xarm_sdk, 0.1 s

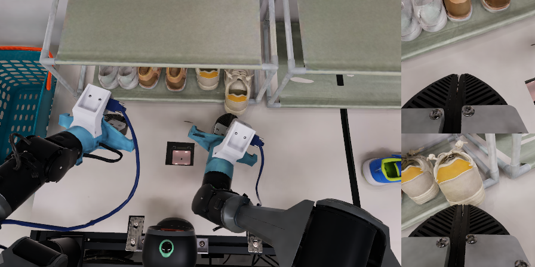R 317 -88 199, 87 -18 -45, -33 -90 -28, 0. L 299 175 226, 55 -20 -81, -35 -94 0, 0. Camera 88 -18 846, 29 0 -96, 3 -100 0
right.set_servo_cartesian([316.9, -88.0, 199.1, -148.1, -57.6, -47.9])
right.set_gripper_position(0)
left.set_servo_cartesian([299.0, 175.0, 225.8, 179.9, -35.9, -20.2])
left.set_gripper_position(0)

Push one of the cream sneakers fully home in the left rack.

right.set_servo_cartesian([333.9, -93.4, 192.4, -156.9, -59.8, -39.7])
left.set_servo_cartesian([299.1, 175.0, 225.8, 179.9, -36.0, -20.2])
